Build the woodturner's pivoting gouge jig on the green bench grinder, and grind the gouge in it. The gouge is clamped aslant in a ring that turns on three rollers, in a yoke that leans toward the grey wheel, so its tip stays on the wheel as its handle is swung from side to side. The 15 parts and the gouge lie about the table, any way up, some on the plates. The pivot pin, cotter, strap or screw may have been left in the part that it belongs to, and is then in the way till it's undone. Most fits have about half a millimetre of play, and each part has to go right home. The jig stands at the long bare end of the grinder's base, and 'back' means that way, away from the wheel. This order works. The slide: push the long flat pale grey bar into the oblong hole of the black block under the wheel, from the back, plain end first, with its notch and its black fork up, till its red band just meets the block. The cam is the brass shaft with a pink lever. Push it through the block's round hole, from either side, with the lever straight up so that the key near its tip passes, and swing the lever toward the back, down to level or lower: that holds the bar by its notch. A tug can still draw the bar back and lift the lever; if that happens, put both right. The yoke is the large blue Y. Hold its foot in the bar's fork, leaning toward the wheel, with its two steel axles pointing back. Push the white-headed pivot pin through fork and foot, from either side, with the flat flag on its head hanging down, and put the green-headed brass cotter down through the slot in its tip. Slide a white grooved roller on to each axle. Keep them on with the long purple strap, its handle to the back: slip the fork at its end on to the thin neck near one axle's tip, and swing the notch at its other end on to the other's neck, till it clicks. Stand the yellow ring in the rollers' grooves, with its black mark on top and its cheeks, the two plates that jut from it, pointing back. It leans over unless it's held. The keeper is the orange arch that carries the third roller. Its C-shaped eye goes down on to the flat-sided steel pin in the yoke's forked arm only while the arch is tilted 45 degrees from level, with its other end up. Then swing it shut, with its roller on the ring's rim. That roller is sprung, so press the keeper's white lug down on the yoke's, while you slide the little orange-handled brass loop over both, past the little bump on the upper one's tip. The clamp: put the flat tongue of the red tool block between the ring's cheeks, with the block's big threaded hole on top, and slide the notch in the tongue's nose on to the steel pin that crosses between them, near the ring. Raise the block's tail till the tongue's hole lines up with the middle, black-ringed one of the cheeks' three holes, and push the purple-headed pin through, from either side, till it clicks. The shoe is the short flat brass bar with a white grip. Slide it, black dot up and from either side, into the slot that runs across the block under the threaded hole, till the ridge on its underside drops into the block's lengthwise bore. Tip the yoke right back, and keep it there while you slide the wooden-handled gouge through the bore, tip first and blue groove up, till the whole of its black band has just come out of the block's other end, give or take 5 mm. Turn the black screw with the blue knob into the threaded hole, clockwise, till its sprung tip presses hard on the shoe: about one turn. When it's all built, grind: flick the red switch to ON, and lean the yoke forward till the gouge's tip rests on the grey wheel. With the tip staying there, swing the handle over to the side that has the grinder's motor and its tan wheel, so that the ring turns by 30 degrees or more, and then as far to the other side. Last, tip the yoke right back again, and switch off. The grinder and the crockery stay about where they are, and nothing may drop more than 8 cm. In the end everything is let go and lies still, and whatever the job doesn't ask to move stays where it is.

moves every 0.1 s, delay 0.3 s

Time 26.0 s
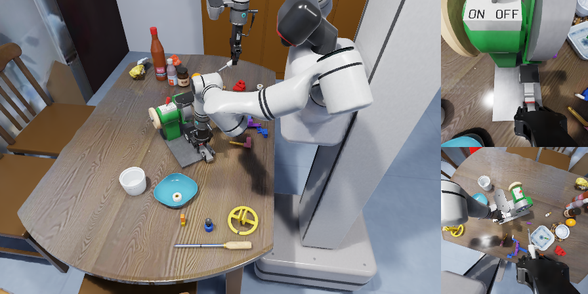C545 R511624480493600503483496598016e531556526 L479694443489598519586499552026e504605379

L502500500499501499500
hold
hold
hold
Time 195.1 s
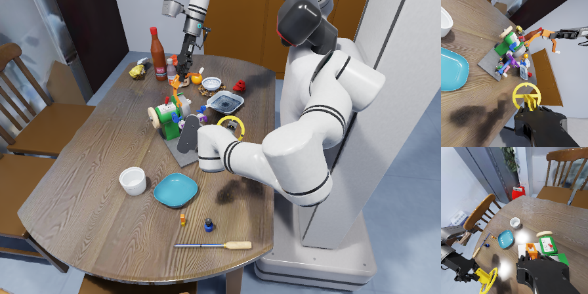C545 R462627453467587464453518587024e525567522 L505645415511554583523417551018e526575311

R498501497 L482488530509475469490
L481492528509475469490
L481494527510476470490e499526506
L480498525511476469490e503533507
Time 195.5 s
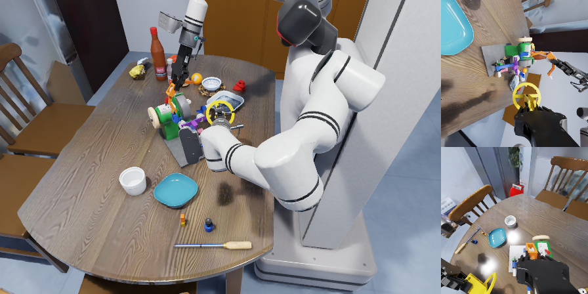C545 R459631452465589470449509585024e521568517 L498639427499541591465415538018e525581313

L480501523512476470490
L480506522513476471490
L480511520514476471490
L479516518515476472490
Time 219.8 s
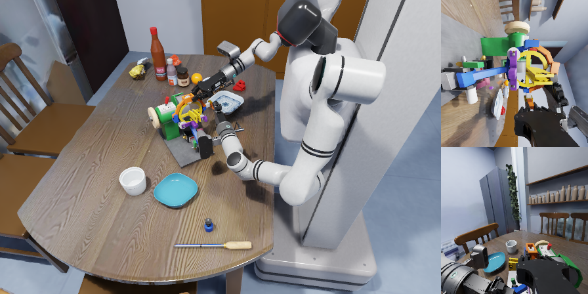C545 R472647458420530447447509585024e580611531 L493659464477507597495400506014e549633352

R501504501 L497500498499498500490
R501505501 L495501497
R501504501 L495501497499498499490
R501504501 L494500496
R501504501 L494501496
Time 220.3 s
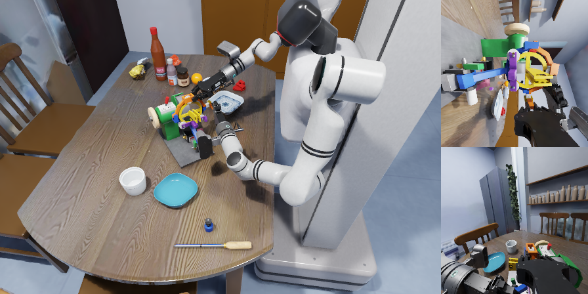C545 R472647458420530447447509585024e580611531 L492659463475508597495400507014e549633351

R501504501 L494500496
R501504501 L496499497e491497494
R501504501 L496499497e491496493
R501504501 L498500498
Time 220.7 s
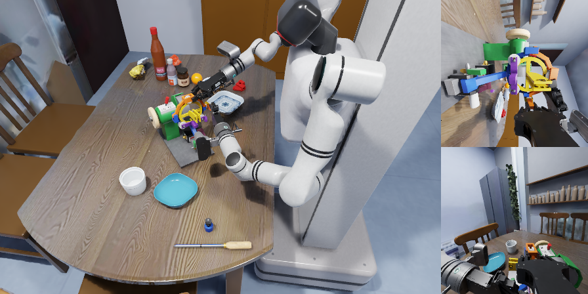C545 R472647458420530447447509585024e580611531 L489659462474509596495400508014e548632350

R501505501 L498501499
R501505501 L498501499
R501505501 L498501499
R501504501 L498501499
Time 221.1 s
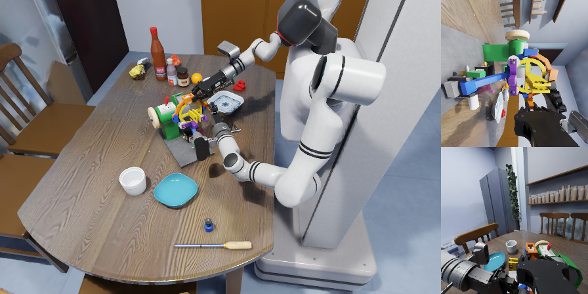C545 R472647458420530447447509585024e580611531 L489659461475509596495400507014e546632349

R501504501 L498501499
R501505501 L498501499
R501505501 L498500499
R501504501 L498500499
R501504501
R501505501
R501505501
R501504501
R501502500
R500500500500500500490
R500501500500500500514 L499500499500500500514
R500501500500500500508 L499501500500500500508
R500501500500500500506 L500501500500500500506
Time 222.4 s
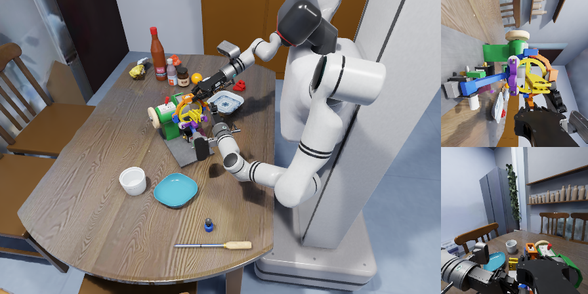C545 R472646458420530447447509585024e580611531 L489659461474509596495400507014e546632349

R499497499 L505499502
R499497499 L505498503
R499497499 L505498503
R499497499 L505499503
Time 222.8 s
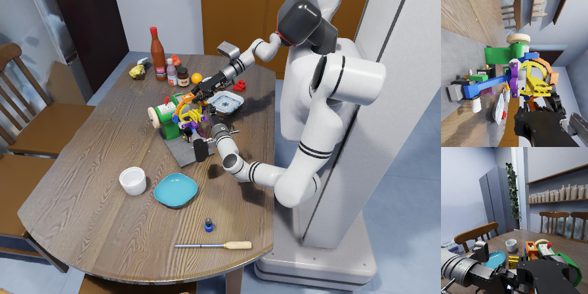C545 R472648458421531448447509585032e580611531 L487659460473509596494400508022e546632349

R499497499 L505499502
R499497499 L505499502
R499497499 L505499503
R500498500 L505499502
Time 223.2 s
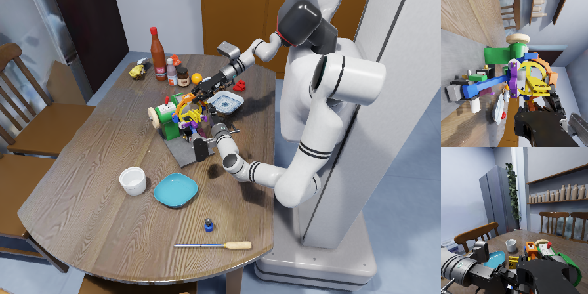C545 R472647458421531447447509585032e580611531 L487659461473509596494400508022e546632349

L505499502
L505499503
L505499503
L505498503
L505498503
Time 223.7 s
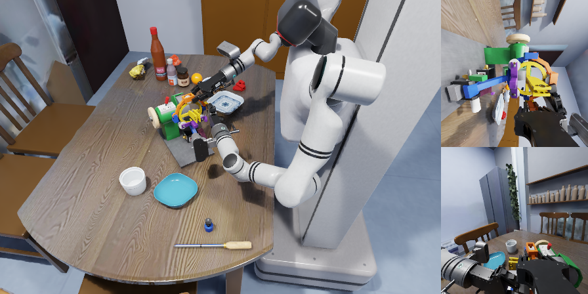C545 R472647458420530447447509585032e580611531 L487659461473509596494400508022e546632349

L505498502
L505499502
L505499502
L505499503
L505499503
L505498502
L505498502
L505499502
L505500502
L505500502
L505499502
L505499503
L504499502
L504499502
L503500502
R508498506500500499500 L503500502
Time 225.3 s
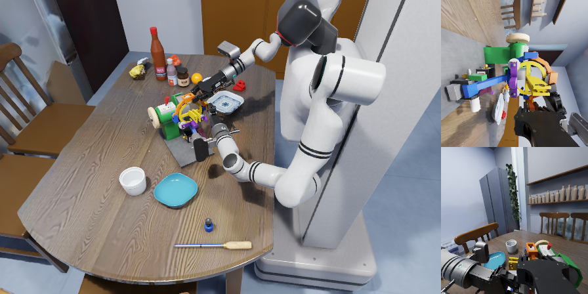C545 R472647458420530447447509585032e581609532 L488659461473509596494400508022e546632349

R517496513501501497500 L503499502
R521501523504502492500 L503498502
R521507529507503489500 L503498502
R523514536510504484515 L503498502
R525518541512504480515 L503498502
R525520547513503479511 L503498502
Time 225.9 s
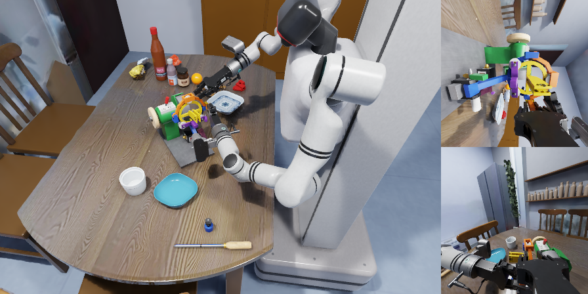C545 R479646465422539451450509586032e584600536 L488660461473509596494400508022e546632349

R524520549513501480500 L503498502
R524520550513500482500 L503499502
R521518552512500484500e477437501 L502500501
R521517551511499485500
